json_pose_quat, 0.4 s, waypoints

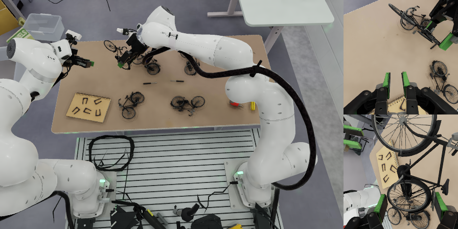R 543 212 147, -25 67 -70, 69 -38 -61, 76. L 523 367 198, 42 -44 -79, -58 -80 15, 19. Camera -143 4 1028, 41 -2 -91, -5 -100 0
{"right": {"position": [0.543, 0.212, 0.147], "rotation": [0.386, -0.831, -0.399, -0.037], "gripper": 0.076}, "left": {"position": [0.523, 0.367, 0.198], "rotation": [0.163, 0.908, -0.267, 0.278], "gripper": 0.019}}

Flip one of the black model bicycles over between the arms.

{"right": {"position": [0.545, 0.216, 0.174], "rotation": [0.606, -0.758, -0.233, 0.069], "gripper": 0.036}, "left": {"position": [0.528, 0.340, 0.188], "rotation": [0.387, 0.863, 0.052, 0.319], "gripper": 0.016}}
